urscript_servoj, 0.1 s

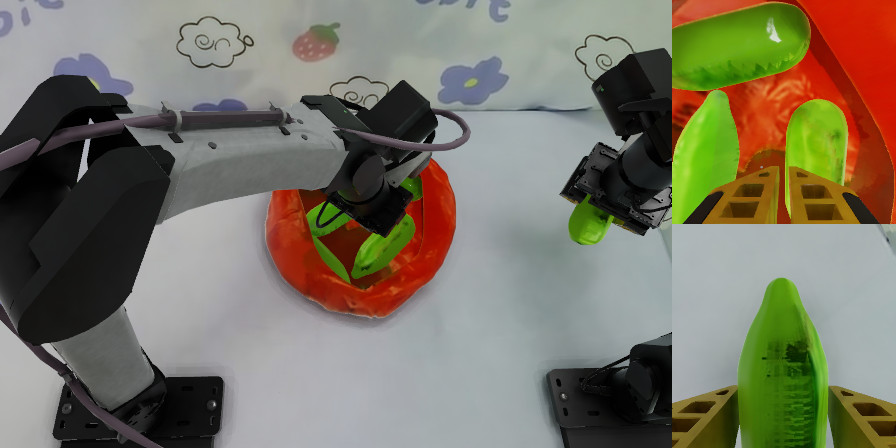R joints 14 73 51 -59 13 50, 230 -287 109, 19 -18 -97, -60 -80 3, 48. L joints -51 103 67 -35 1 -10, 245 3 67, 20 -27 -94, -66 -75 8, 4. Camera -68 85 644, 46 -3 -89, -2 -100 3
servoj([0.2471, 1.2761, 0.8875, -1.0374, 0.2279, 0.8754]) # right
rq_move(126) # right
servoj([-0.8908, 1.7914, 1.1767, -0.6182, 0.0252, -0.1794]) # left
rq_move(243) # left

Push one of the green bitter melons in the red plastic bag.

servoj([0.2465, 1.2599, 0.9056, -1.0418, 0.2278, 0.8747]) # right
rq_move(155) # right
servoj([-0.8983, 1.8359, 1.1463, -0.5657, -0.0498, -0.1352]) # left
rq_move(246) # left
